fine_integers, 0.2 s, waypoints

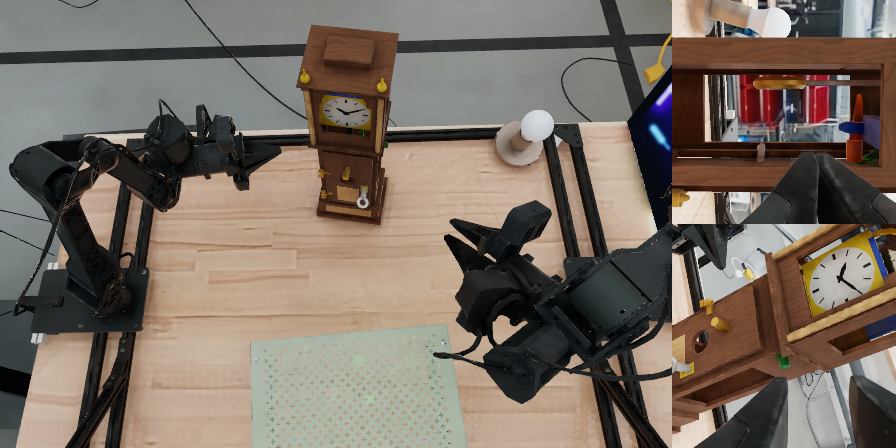R -22 -133 377, 75 60 -26, 50 -26 83, 20. L 239 140 174, 12 -99 0, 1 0 100, 0. Camera -287 1 1009, 41 3 -91, -1 -100 -4
-2162,-13335,37740,15364,17605,17618,2025,23887,13957,17445,15717,1015,911,0

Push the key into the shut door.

-2160,-13342,37736,15370,17609,17615,2030,23909,13944,17473,15712,1010,917,48
